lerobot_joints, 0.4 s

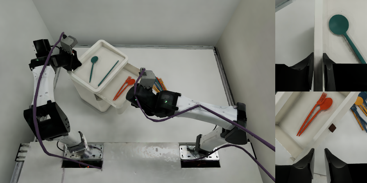R joints 74 85 80 -44 41 56, 197 34 263, 77 27 -58, 14 -95 -26, 17. L joints 19 85 80 -40 43 34, 392 333 266, 71 -48 -52, -55 -83 2, 16. Camera -182 37 964, 50 -1 -87, 0 -100 2
{"right_j1.pos": 73.6, "right_j2.pos": 85.1, "right_j3.pos": 80.5, "right_j4.pos": -43.9, "right_j5.pos": 40.8, "right_j6.pos": 56.3, "right_grip.pos": 19, "left_j1.pos": 19.1, "left_j2.pos": 85.5, "left_j3.pos": 79.9, "left_j4.pos": -40.1, "left_j5.pos": 42.9, "left_j6.pos": 34.3, "left_grip.pos": 17}

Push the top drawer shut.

{"right_j1.pos": 77.2, "right_j2.pos": 76.0, "right_j3.pos": 57.6, "right_j4.pos": -14.9, "right_j5.pos": 45.9, "right_j6.pos": 30.4, "right_grip.pos": 19, "left_j1.pos": 19.1, "left_j2.pos": 85.5, "left_j3.pos": 79.9, "left_j4.pos": -40.1, "left_j5.pos": 42.9, "left_j6.pos": 34.3, "left_grip.pos": 0}
